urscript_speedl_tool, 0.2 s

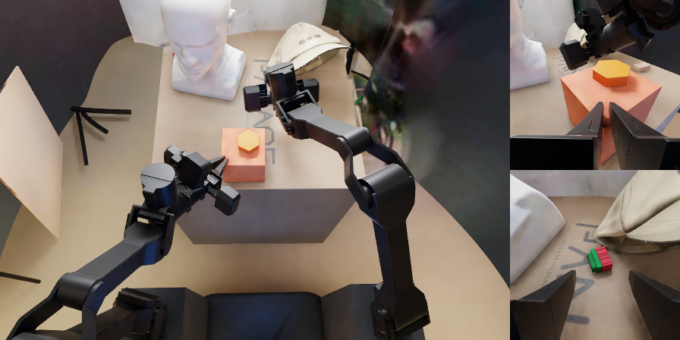R 51 741 579, -12 55 83, 99 1 14, 52. L -75 676 327, 58 31 75, 79 0 -62, 6. Camera 785, -1 91 41, 100 1 0

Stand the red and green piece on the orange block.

speedl(in_tool([0.001, 0.000, 0.057, 0.00, 0.00, 0.00]), a=5) # right
rq_move(102) # right
speedl(in_tool([-0.001, -0.001, -0.001, 0.00, 0.00, 0.00]), a=5) # left
rq_move(237) # left
